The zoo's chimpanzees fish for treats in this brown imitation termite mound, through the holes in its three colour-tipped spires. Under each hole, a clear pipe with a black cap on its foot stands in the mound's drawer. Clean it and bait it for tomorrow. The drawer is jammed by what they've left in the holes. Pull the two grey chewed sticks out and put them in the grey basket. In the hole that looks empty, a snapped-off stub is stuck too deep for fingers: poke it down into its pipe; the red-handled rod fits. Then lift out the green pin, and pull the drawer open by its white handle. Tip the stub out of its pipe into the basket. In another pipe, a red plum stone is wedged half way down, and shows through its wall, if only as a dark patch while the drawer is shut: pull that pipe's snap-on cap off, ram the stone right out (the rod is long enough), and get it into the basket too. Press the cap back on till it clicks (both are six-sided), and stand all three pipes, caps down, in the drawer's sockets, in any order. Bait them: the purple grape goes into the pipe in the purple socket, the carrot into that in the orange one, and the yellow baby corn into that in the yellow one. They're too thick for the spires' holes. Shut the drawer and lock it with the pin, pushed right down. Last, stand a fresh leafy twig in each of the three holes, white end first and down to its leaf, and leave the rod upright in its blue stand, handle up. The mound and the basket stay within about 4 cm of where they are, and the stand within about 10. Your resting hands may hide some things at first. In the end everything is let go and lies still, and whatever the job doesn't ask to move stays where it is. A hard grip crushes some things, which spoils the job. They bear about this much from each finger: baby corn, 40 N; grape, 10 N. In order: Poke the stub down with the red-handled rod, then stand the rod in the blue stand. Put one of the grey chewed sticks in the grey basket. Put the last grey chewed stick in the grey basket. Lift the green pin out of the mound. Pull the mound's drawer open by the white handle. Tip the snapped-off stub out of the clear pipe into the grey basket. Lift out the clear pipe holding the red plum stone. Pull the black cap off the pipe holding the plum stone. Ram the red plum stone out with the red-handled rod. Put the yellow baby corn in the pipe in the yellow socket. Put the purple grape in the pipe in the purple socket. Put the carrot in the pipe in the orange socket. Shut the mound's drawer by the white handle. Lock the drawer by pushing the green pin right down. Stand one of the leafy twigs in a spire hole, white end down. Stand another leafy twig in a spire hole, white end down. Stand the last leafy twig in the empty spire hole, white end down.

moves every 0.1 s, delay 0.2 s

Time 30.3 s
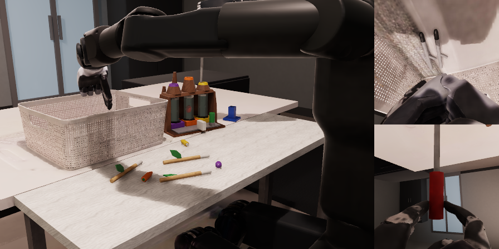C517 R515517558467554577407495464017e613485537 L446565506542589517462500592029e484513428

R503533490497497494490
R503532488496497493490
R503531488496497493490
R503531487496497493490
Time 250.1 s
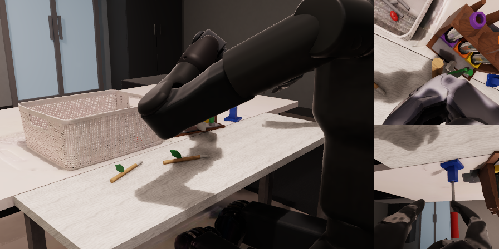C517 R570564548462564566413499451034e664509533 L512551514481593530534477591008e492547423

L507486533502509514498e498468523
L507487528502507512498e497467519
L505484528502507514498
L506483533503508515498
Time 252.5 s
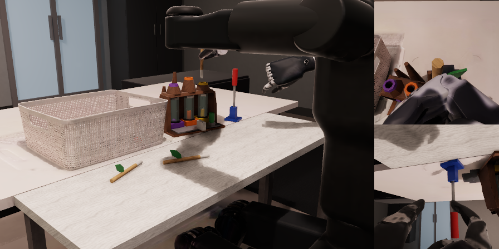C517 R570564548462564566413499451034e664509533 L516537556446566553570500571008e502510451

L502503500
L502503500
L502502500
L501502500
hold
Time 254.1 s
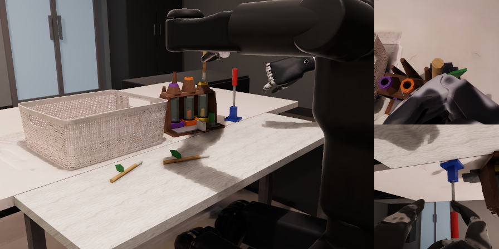C517 R570564548462564566413499451034e664509533 L518539556447566553571500570008e502512452

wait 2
L499502500
L499504500
L499506500
L500507501
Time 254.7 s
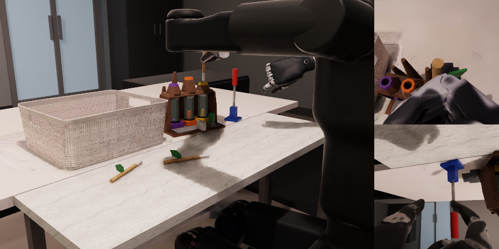C517 R570564548462564566413499451034e664509533 L517539556447566553571500571008e502512452

L501507501
L501507500
L501505500
L501503500
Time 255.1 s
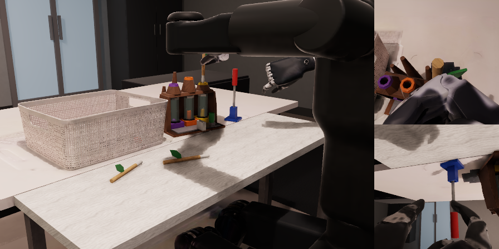C517 R570564548462564566413499451034e664509533 L517541556446566553570501571008e502513452

L501503500
L501503500
L501503500
L501502500
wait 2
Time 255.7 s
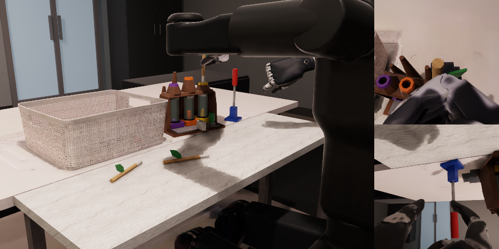C517 R570564548462564566413499451034e664509533 L517542556446566553570500571008e503514452

hold
L501508500
L501515500
L501513499
L500512499
L500512500
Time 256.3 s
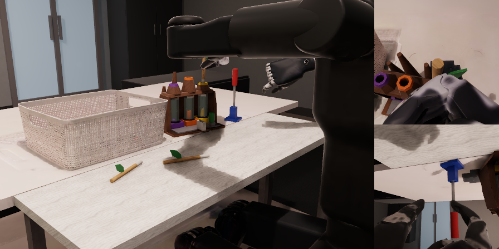C517 R570564548462564566413499451034e664509533 L517545556446566553571501571008e503516452

L501514500
L501510499
L501508499
L500507499
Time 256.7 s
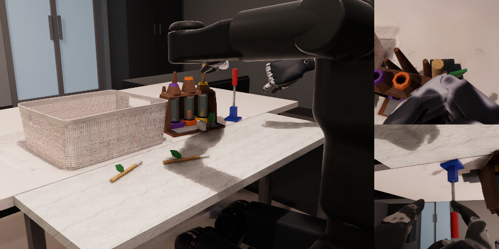C517 R570564548462564566413499451034e664509533 L517549556447566553570500571008e503518452

L501509499
L501510500
L501510500
L501507499500500500524
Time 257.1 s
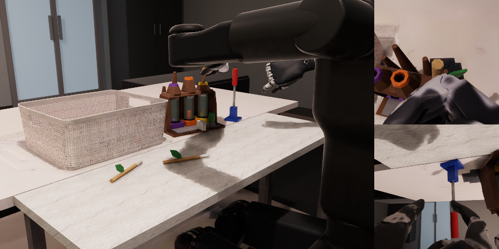C517 R570564548462564566413499451034e664509533 L517551556446565553570500571008e504520452

L501503499500500500524
L500502499500500500513
L500499500500500500505
hold
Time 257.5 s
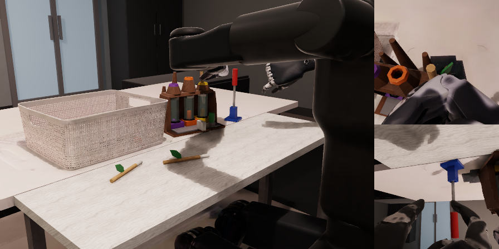C517 R570564548462564566413499451034e664509533 L517554556446566553570500571018e504522452

L500498501
L500498501
hold
hold
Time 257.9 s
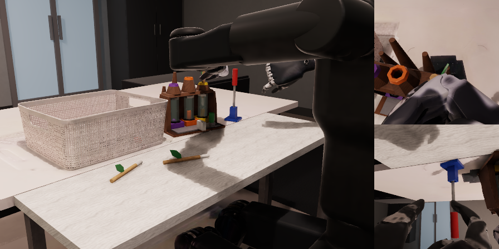C517 R570564548462564566413499451034e664509533 L517554556446566553570500571019e504522451

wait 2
L508496490
L516493480500499499500
L514495477499498494500
L506498478498495490500
L493502480497491486506
L490505481496491483506
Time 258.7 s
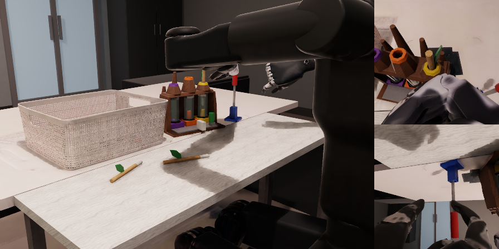C517 R570564548462564566413499451034e664509533 L525553550449569551570499571019e501522449

L489507481496490482506
L487507481496490482500
L487507479496490482505
L486508476496489482500
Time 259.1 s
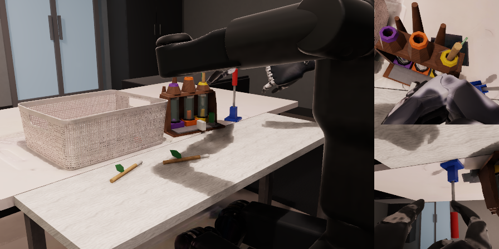C517 R570564548462564566413499451034e664509533 L522554543460582542560488579022e497525444

L486509473496489482500
L487510470496490482500
L485511467496489482505e490528471
L484511464496489482505e492532468
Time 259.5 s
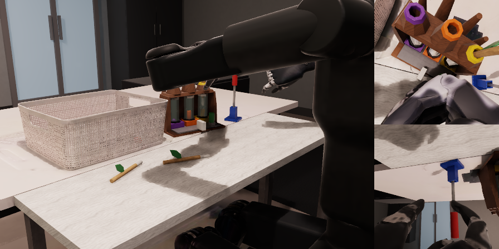C517 R570564548462564566413499451034e664509533 L519557534477591533545480587023e493531437

L485513462496490482500
L485514461496490483500
L487510472497492489500
L488510472497492490500e502526475
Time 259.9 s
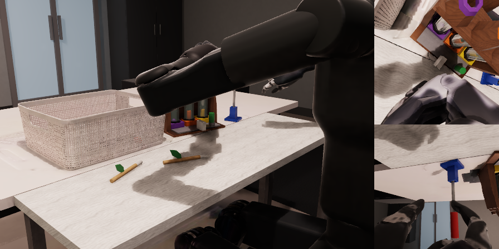C517 R570564548462564566413499451035e664509533 L515560521495596527528475593025e490540426

L489510467497492487500e504531472
L491511470497493488500
L489513467496493488500
L488512464497492487500
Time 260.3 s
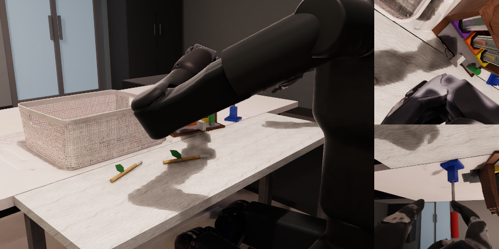C517 R570564548462564566413499451035e664509533 L511562511507597524514475596025e490548417

L487510467497492489500e508526471
L487512466496491488500e513528472
L489512465497491486500
L493511471498493488500
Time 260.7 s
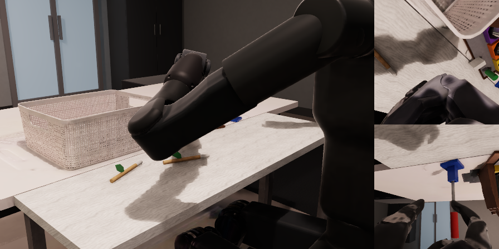C517 R570564548462564566413499451035e664509533 L506566498519596522501478597025e490554406

L488511469497492488500e510518474
L488511465496491485500e513519472
L491509474497493489500
L491510474497492489500
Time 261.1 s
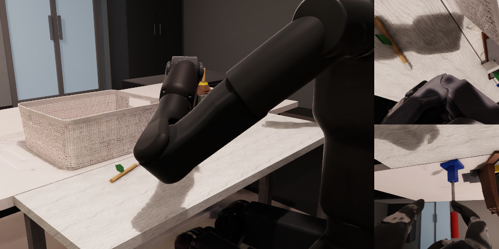C517 R570564548462564566413499451035e664509533 L504568488534591522488481597025e494561397

L491511471496491485500
L489513471495489482500
L490513475495489482500e512512484
L492514480495490484500e514513489
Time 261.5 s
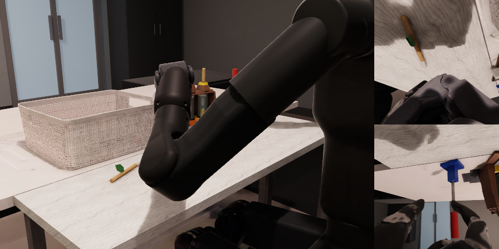C517 R570564548462564566413499451035e664509533 L501571478548584523475487596025e497565389

L493514484496491485500
L498511490498495490500
L499511494499498495500
L500512497
